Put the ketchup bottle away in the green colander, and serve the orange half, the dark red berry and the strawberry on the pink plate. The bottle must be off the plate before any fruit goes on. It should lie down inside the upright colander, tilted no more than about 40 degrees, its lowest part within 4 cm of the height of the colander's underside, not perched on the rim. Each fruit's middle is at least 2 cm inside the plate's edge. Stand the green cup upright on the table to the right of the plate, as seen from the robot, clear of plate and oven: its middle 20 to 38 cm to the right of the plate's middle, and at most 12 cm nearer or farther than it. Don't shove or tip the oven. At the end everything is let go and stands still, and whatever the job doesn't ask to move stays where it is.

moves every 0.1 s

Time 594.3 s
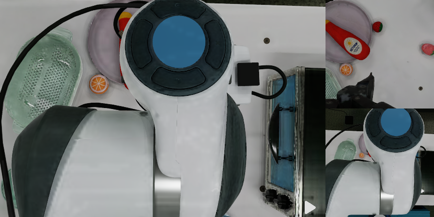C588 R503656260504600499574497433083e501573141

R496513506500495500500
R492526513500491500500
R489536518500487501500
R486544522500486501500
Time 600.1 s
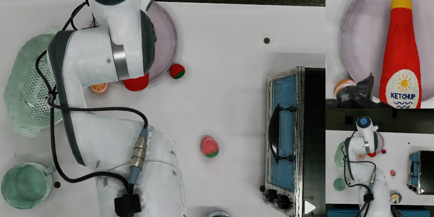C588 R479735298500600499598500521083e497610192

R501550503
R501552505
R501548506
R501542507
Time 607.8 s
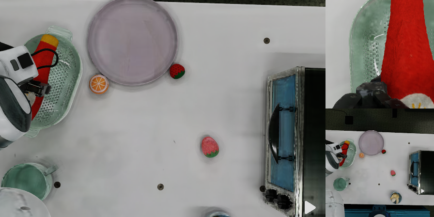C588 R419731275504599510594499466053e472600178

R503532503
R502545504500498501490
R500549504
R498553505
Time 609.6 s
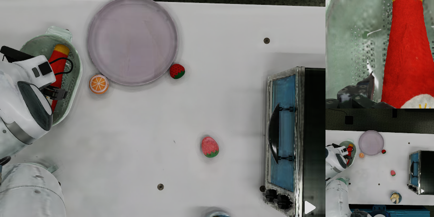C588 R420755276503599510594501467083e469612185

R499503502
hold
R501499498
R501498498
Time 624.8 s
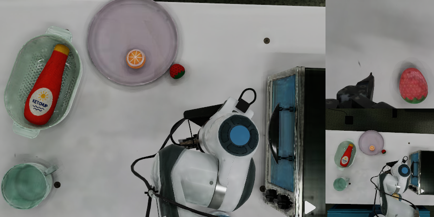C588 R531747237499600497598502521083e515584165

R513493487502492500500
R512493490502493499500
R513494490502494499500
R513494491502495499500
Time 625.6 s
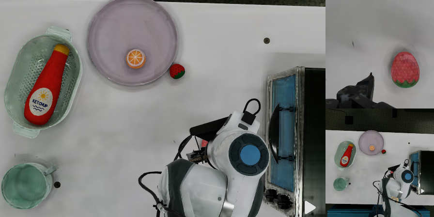C588 R535747231500600498595501530083e516582161

R509493496502497500500
R507493497
R505493499
R504493501
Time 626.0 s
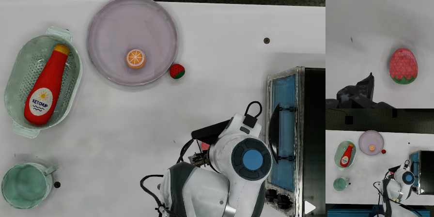C588 R536747230500600499595501532083e516582160

R504493501
R505494501
R504494501
R503496500
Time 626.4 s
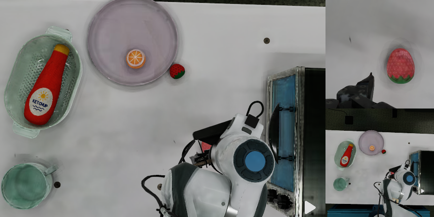C588 R537746230500600500595500533083e516581159

R500498500
hold
R498501500
hold
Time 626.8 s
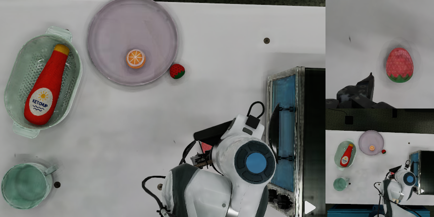C588 R537745230500600500594500533083e516581159

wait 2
R499515498
R498530496
R499543497
R500553499
R502548501
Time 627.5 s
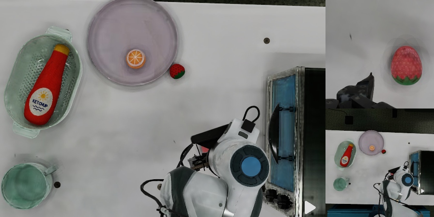C588 R536753228499600501595501532083e518584163

R504540503
R505527506
R506517509
R506511510
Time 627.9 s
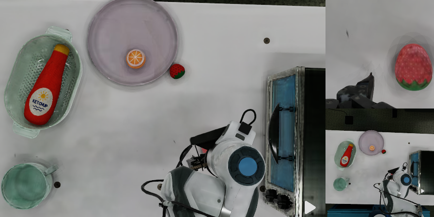C588 R536760227498600500595502532083e521588169

R506509509
R505509508
R505509507
R505509507
R505509507
R505509507499499498460
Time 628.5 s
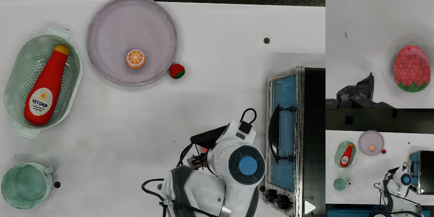C588 R536761227498600500595502532083e521589169

R504509506499499498460
R503508505499499498460
R501505503500501499460
R500502501500501499460
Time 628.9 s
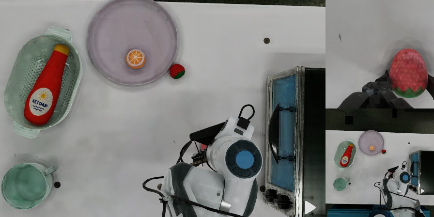C588 R537763229500600500594500534042e521591172

R500499500500501500460
R500498498500501500462
R499498498500501500462
R499498498500500500462
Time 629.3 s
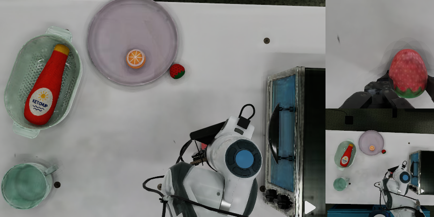C588 R537763229500600500595500533039e521591172

R499498498
R499498498
R499498498
R499498498
R499488498
R499479498
R497463503
R493450506499499500490
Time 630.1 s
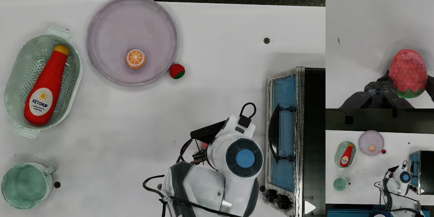C588 R537761230500600500594499533039e520590171

R487449516499498501490
R482453524
R478467533500498501490
R475480540
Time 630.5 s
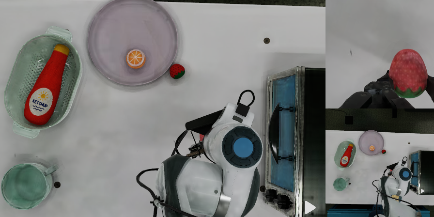C588 R533747238501600501593499536039e516584164

R474490542499498501490
R474497544
R474501547499498502490
R476505547499498502490
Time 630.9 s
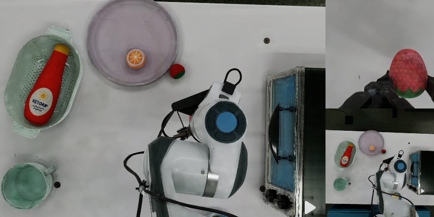C588 R527744247501600501593498537039e513585166

R477506548499498502490
R477506549498498501490
R477505549498497501490
R476504550498497501490
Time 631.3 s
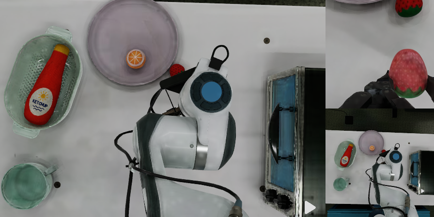C588 R520745260501600501592499540039e513590173

R475504550499497501490
R476504549
R476505549499498501490
R476505549498498501490
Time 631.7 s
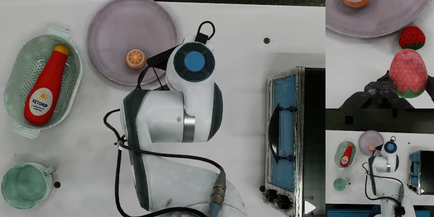C588 R513745274501600502591499542039e511596181

R476505549498497501490
R476505550498497501490
R476505551
R476505550499498501490
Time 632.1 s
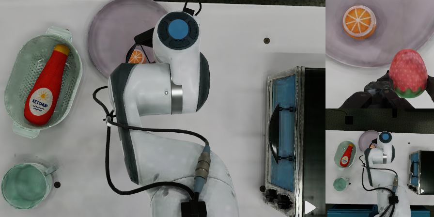C588 R506745287501600501589499545039e509604187

R475505550
R475505551499497501490
R475505550499497501490
R475505550499497501490
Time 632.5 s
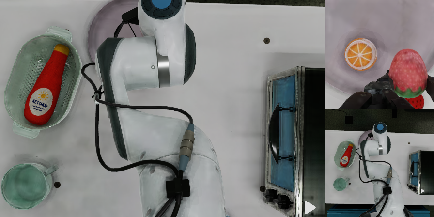C588 R500745299501600501588498547039e506614194

R475506550
R476514547
R478521543
R484521533
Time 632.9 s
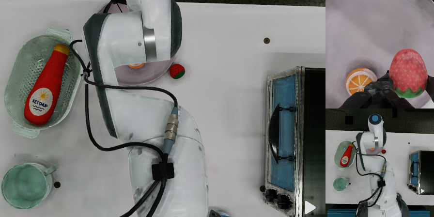C588 R493747311501600501587498548039e503627199

R490526523
R495526514
R498523508
R498520505
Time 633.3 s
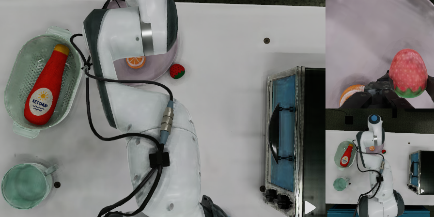C588 R492754314501600501588499548039e501637202

R497515504
R497512504
R496511504
R496511504
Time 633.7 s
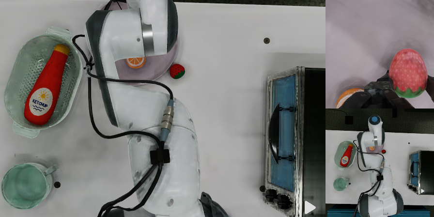C588 R492758314501600500588499548039e501640203

R496512504
R496511504
R497509505
R497506505
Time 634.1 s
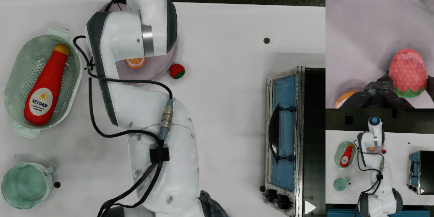C588 R492760314501600500588499548039e501642203

R497503505
R497502504
R497502504
R496502504
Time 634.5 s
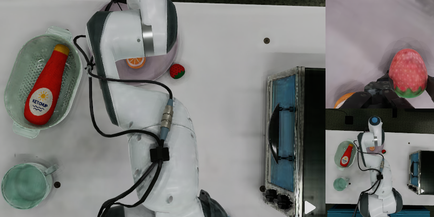C588 R492761315501600500588499548039e501643203

R497502503
R497502501
R498501499
hold
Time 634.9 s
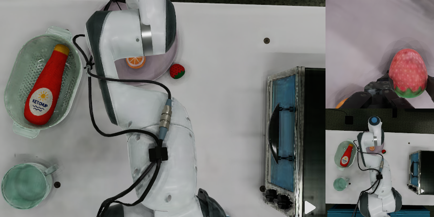C588 R492761316501600501588499548039e501645203

hold
R499499499
hold
hold
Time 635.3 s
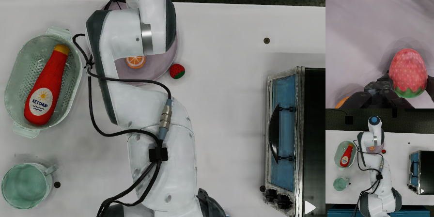C588 R492761316501600500588499548039e501645203

hold
hold
R499500499500500501536
R499500499500500501536
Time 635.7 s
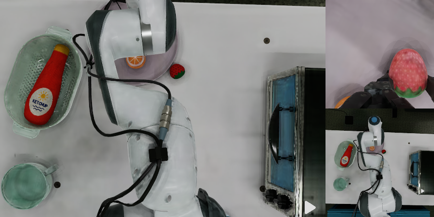C588 R492761316501600500587499549042e501645203

R499500499500500501536
R499500499500500501530
R499500499500500501517
R499500499500500501505
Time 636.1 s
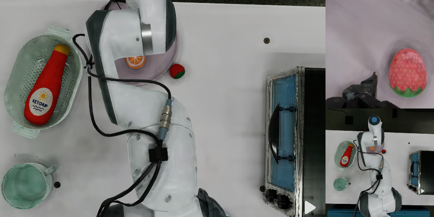C588 R492761316501600500587499549075e501645203

hold
hold
hold
hold
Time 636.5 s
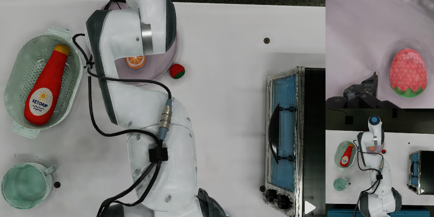C588 R491761315501600500587499549074e501645203

hold
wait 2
R499480500
R499460500
R503448494500497500510
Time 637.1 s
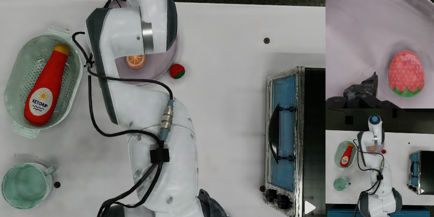C588 R491757317500600502587499549074e501642203

R508442485499494500510
R517455468497491499510
R525471456497489499500
R526485453497489499500
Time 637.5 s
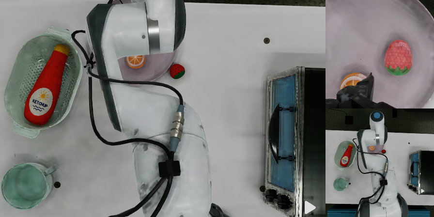C588 R495745313499600501583500556084e504628200

R528494450498488499500
R529497449498487499500
R527496454499488498500
R526495458500489498500
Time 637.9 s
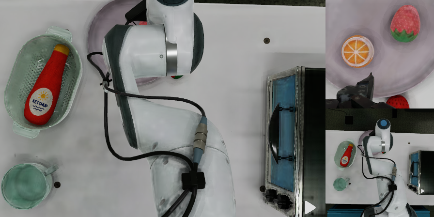C588 R502745302498600500576502565084e509617195

R523493464500490497500
R521493469500491497500
R516493478500494497500
R514496483501495497500
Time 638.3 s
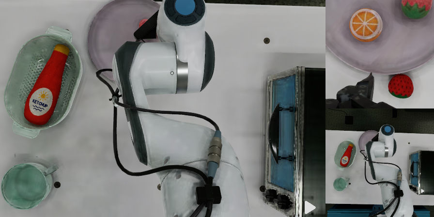C588 R507745292497600499571503571084e512610191

R513498487501495497500
R513500489501495497500
R514500490501496496500
R514499492501496496500
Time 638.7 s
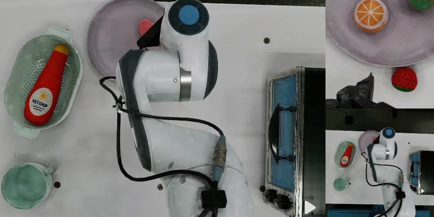C588 R508746289497600499568503573084e513608189

R514498493501496496500
R514497493501496496500
R514497494501497496500
R512496496501498497500
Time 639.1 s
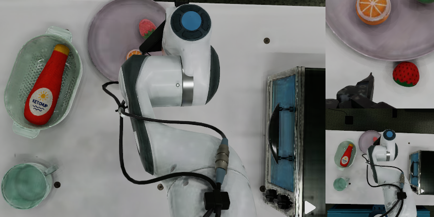C588 R510747287497600498567503574084e514607189

R510495499501498497500
R509494500502498497500
R509494501502498496500
R508494501501498496500
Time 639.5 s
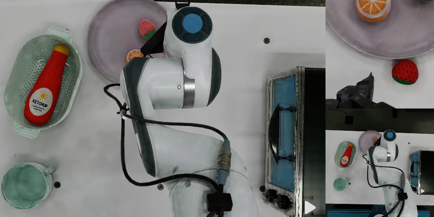C588 R511747286498600499566502575084e514606188

R507495500501499497500
R504496501
R503498500
hold
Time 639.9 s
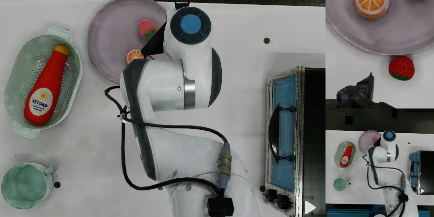C588 R512746286500600500564500577084e514605187

hold
hold
hold
hold
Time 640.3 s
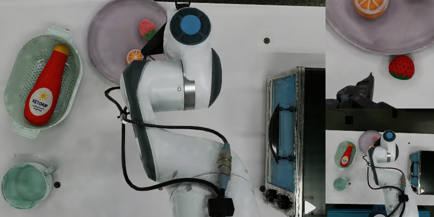C588 R512746286500600500565500576084e514605187

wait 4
R501515500
R503530499
R503543499
R503551500
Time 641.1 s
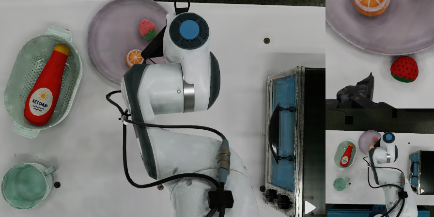C588 R512752285500600500565500576084e515607189

R503545502
R503534504
R503520506
R504511509
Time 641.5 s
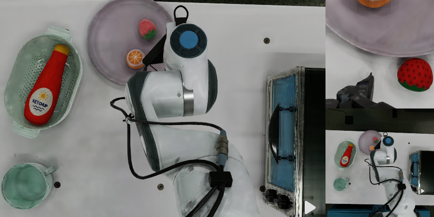C588 R512762284499600500565501576084e516612192

R504505510
R505505509
R504505508
R504506508
R504506508
R504506508
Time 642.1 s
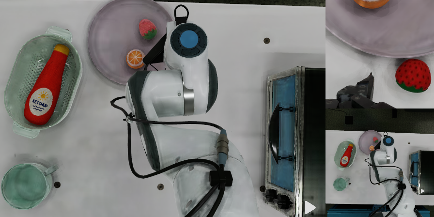C588 R512762284499600500565501576084e516613192

R504506507500500499460
R502505505499500499460
R500503503499500499460
R499500500499500499460
